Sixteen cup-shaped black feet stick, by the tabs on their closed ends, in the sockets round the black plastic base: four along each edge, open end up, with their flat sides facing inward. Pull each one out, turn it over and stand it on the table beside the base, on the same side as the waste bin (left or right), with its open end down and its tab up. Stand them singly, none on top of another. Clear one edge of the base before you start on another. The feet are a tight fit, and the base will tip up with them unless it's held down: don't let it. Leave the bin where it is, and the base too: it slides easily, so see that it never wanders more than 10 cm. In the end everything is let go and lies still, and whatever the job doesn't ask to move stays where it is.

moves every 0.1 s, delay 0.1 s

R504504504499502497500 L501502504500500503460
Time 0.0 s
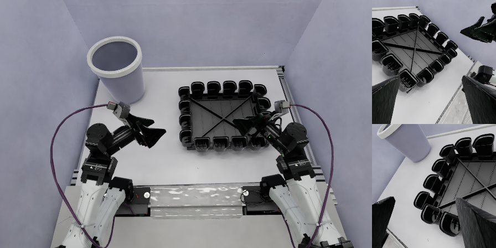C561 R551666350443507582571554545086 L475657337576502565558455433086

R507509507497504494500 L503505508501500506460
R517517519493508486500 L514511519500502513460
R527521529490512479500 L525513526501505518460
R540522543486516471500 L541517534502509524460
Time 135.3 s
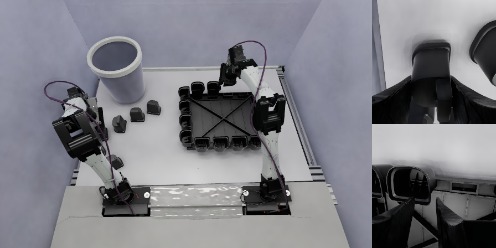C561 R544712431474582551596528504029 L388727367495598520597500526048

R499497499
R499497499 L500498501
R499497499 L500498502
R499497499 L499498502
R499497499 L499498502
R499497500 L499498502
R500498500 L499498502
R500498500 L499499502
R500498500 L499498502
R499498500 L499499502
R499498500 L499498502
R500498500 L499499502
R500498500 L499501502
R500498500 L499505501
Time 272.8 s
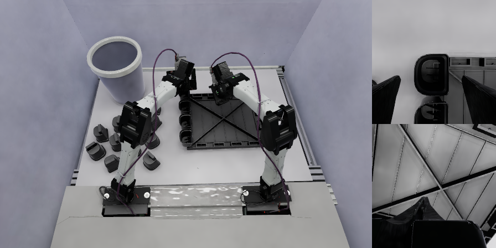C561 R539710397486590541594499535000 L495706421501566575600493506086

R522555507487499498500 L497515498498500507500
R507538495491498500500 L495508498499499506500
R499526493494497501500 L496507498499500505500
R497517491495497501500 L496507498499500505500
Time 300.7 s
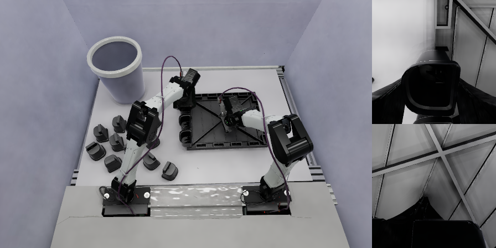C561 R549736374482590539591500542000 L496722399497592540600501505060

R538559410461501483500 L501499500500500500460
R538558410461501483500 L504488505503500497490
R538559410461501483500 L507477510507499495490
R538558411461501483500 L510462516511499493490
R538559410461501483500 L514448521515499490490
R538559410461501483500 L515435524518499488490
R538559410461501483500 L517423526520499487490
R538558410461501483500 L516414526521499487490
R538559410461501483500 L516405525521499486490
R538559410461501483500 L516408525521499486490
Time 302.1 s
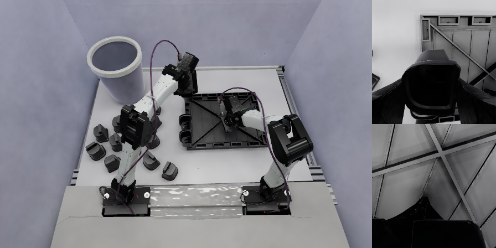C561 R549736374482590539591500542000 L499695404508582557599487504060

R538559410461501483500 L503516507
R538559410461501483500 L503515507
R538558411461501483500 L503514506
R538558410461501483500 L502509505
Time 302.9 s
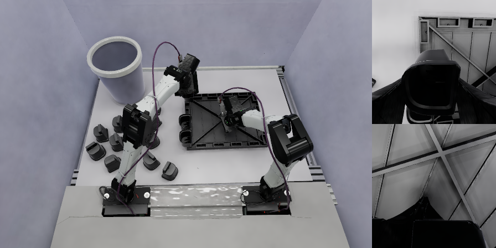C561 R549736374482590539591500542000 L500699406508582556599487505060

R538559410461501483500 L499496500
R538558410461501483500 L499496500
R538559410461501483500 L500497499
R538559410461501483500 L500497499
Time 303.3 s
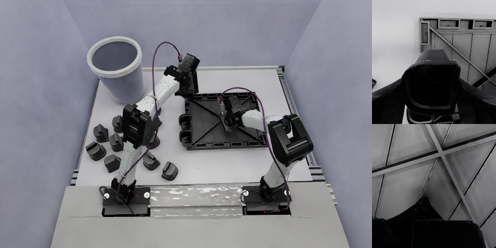C561 R549736374482590539591500542000 L500699406507582557599488506060

R538559410461501483500 L500497499
R538559410461501483500 L500497499
R538558410461501483500 L500497499
R538559410461501483500 L500497499
R538559410461501483500 L499497499
R538559410461501483500 L500497499
R538558411461501483500 L500497499
R538558410461501483500 L500497499
R530550428469501486500 L500494500
R522541446476501489500 L500491501
R515530463483501493500 L506482505507501495490
R507519479490501496500 L511475510512502490490
R503506488495501498500 L514474506517503485490
R498491499500500500500 L517471503521504481490
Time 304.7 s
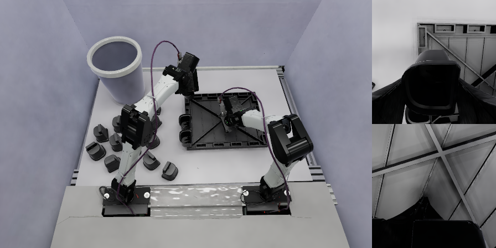C561 R549736374482590539591500542000 L500695407510579561599484505060

R497477493496502504500 L522468498525506477490
R496464487491504508500 L526463499528507475490
R493440490485510519540 L532461498530508473490
R489418499483516528540 L535460497531508472490
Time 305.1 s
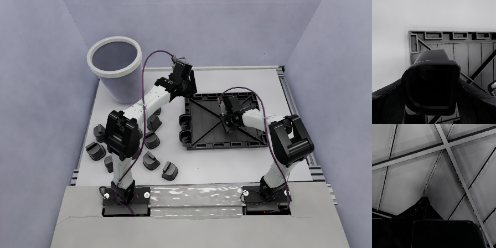C561 R549735372481592535591503542000 L500691404520566573596472500060

R491406508479522534540 L535459495531509471490
R491405506475524537540 L534457493531509471490
R488409501469522538540 L533454492531509470490
R484416499465521539530 L532451490532509470490
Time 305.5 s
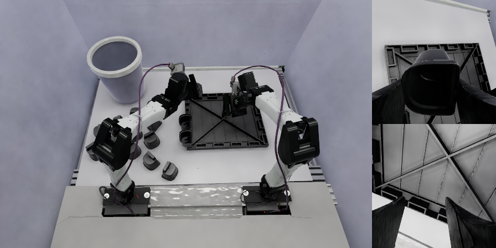C561 R547706380458585531590537522067 L507685401536537586587453484060

R481423500460520540509 L531449486532509471490
R480424500458520541500 L530449484532509471490
R477425506460519541500 L528452482529509473490
R474425511462518541500 L527459482527509475490
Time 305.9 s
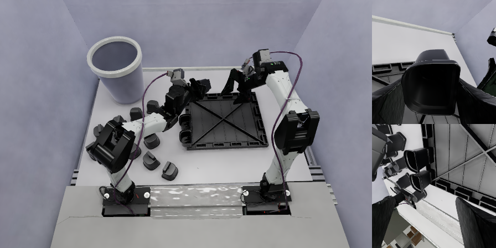C561 R544683388435573521573568491085 L514676398545504589573441466060

R471442511467514536500 L524477486519508482490
R470457510471510530500 L521496488513507489490
R475475502477506521500 L516506491506506494490
R480484498483503514500 L512507493504505497490
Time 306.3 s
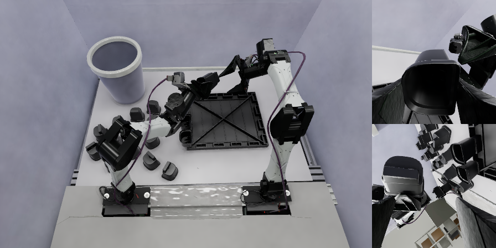C561 R537669394418556515547580463085 L520666395548479585561438451060

R484489496490502509500 L509509495502504499490
R485492496494500507500 L508513496501504500490
R483497497496499506500 L508516496499504501490
R481496497497499505500 L508518496499504502490
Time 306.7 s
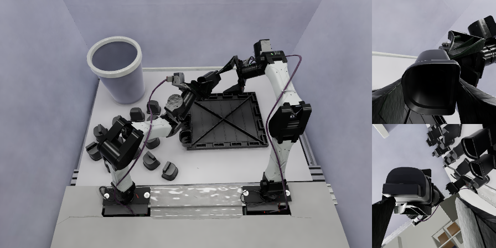C561 R534669395415551513541579454085 L521664395547475584559438448060

R478498497498499504500 L509518496499504502490
R475499497499499503500 L510515495499505502490
R475497495499498503500 L510509494500505501490
R478495495 L508501494501505500490
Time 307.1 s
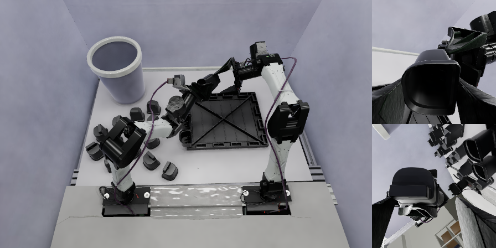C561 R530672396414550512539578452085 L521669395548477585559437450060

R487492496 L503496496
R495491498 L498499501
R498491497 L495501504
R498491496 L495502504499497500490
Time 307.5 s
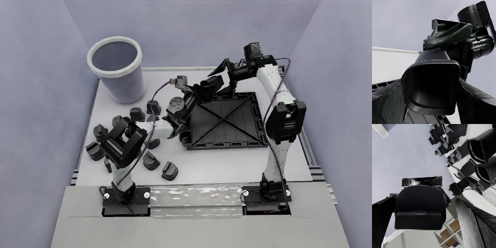C561 R526672396413549510539579453085 L524668393553475581556438445060

R498491496 L495502504499497500490
R498491495 L496502503
R498491495 L497502503
R498492495 L498501502
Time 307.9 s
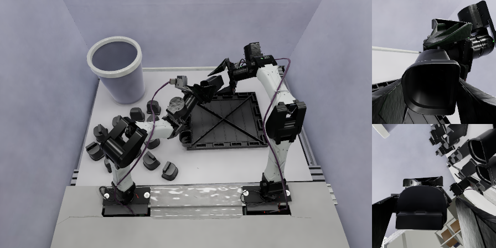C561 R526672396413549511538579452085 L524668393552475582556438445060

R499492496 L498501502
R499494496 L498501502
R499496498
hold
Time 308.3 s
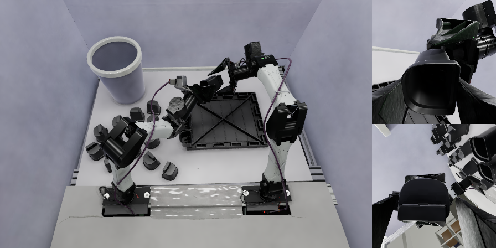C561 R525671395413548511538579452085 L524668393551476582557438446060

hold
hold
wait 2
R500501500500500500460
R499501500500500500460
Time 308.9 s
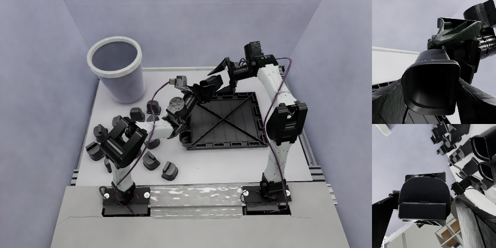C561 R525670395413548511538579452080 L523668393551476582557438446060

R500501500500500500460
R500500500500500500460
R500500500500500500460
R500500500500500500460
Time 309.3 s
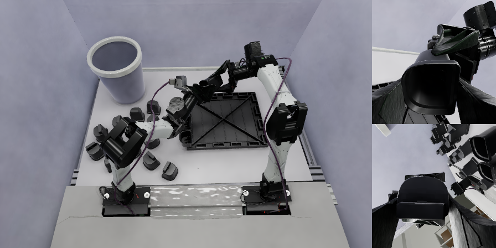C561 R525670395413548511538579452063 L523668393551475583557438447060

L500501500500500501527
L500501499500500501527
R503501500 L499501499500500501525
R505501500498499500490 L499500498
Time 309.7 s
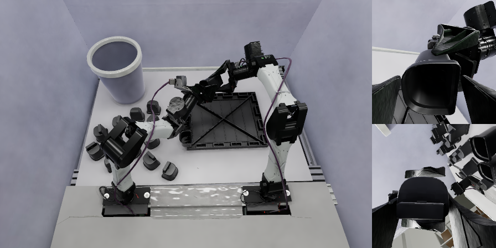C561 R525670395413548511538579452063 L523668393551476583557438447085

R512505510503498497490 L493500493
R518508520508497494490 L487499487501501500500
R510519538522495488490 L473511482498500505500
R504533550530494482490 L461516480496499509500
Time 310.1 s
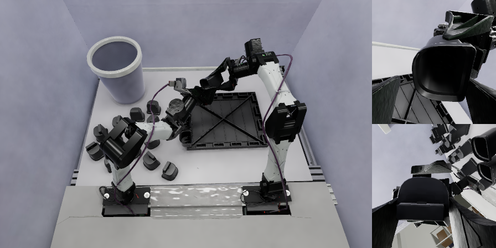C561 R526668397414549511541581458063 L522672391551479583558437448086

R487545550536493477490 L449522482493496517500
R471549548541491474490 L444526484490495524500
R454551541544489473490 L445524485488495528500
R445549540546487473490 L447525485486495530500
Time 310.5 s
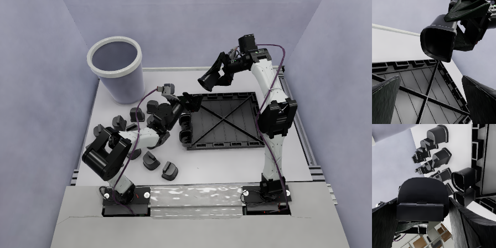C561 R524676407421558521555582481063 L508679387549492587568441457086

R445551542547489474490 L448528485484496532500
R449556546546491474490 L448532485482496533500
R452561547546493474490 L446532485480496534500
R451559547547493474490 L445524486481496534500
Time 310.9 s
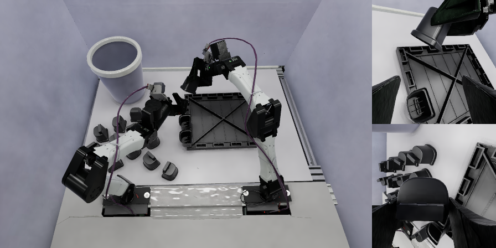C561 R501688411430563534571564528063 L488684383539519590586457471086

R449558544547493475490 L446509489483497532500
R448554543548493476490 L445500490484497531500
R455558537542494480490 L451494493487497526500
R464563531537495483490 L458491495489498522500
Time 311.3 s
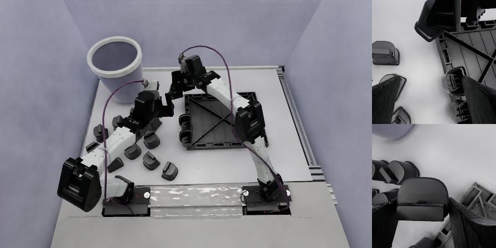C561 R482704415437561548575532558063 L472688380525544586596479483086

R483560525525498487490 L471491496493499516500
R496553522517500491490 L481489499497499511500
R504535522512503495490 L490491501499500507500
R506521521510504498490 L494491502501500505500
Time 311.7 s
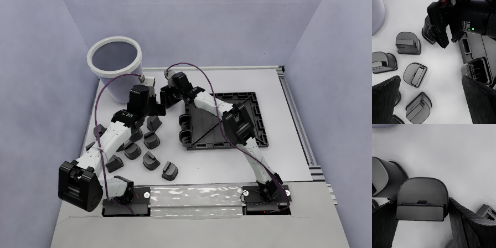C561 R473722414440559554572512568063 L464687379517555582598491485086

R505512519509504499490 L496489504502500503500
R505511517507503499490 L497488506503499502500
R506512515506503498490 L498487506503499502500
R506512515505503498490 L498486507504499501500
